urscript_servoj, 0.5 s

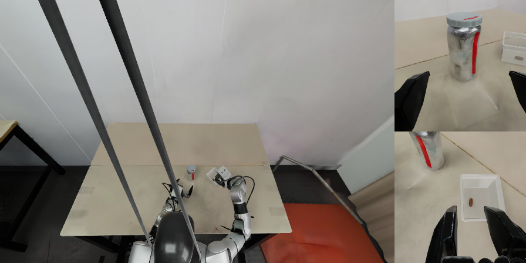R joints -48 -47 7 7 7 54 61, 387 -175 120, 56 49 -67, 71 -71 7, 30. L joints -17 6 -18 -14 -6 30 0, 366 11 75, 90 -40 -16, -40 -92 0, 85. Camera -79 -41 1030, 67 0 -75, 4 -100 3
servoj([-0.8463, -0.8222, 0.1167, 0.1295, 0.1241, 0.9476, 1.0672]) # right
rq_move(166) # right
servoj([-0.2972, 0.1000, -0.3102, -0.2501, -0.0991, 0.5164, -0.0034]) # left
rq_move(2) # left

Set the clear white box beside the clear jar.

halt
